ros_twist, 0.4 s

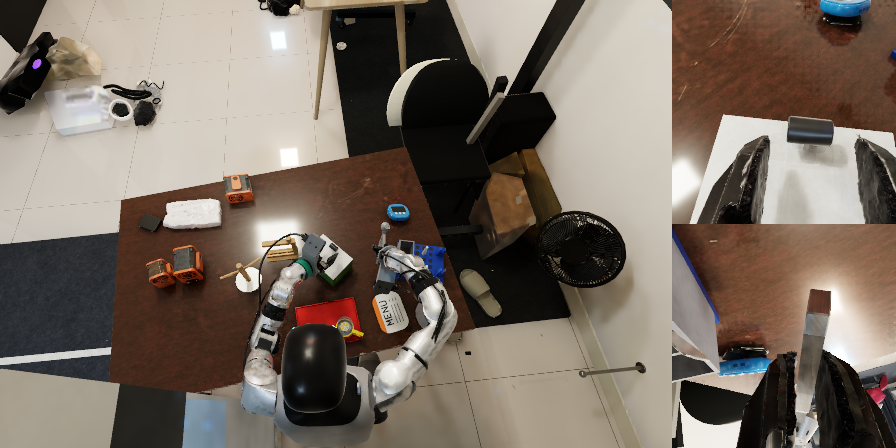R 394 -172 103, 51 11 -85, 22 94 25, 9. L 402 -10 112, 65 -63 -43, -70 -71 -1, 49. Camera -32 -31 1135, 46 0 -89, -3 -100 -1

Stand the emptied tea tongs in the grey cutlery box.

right_twist: {linear: {x: 0.014, y: -0.014, z: 0.026}, angular: {x: 0.40, y: -0.08, z: -0.57}}
right_gripper: {position: 0.000}
left_twist: {linear: {x: 0.000, y: 0.000, z: 0.000}, angular: {x: 0.00, y: 0.00, z: 0.00}}
left_gripper: {position: 0.050}
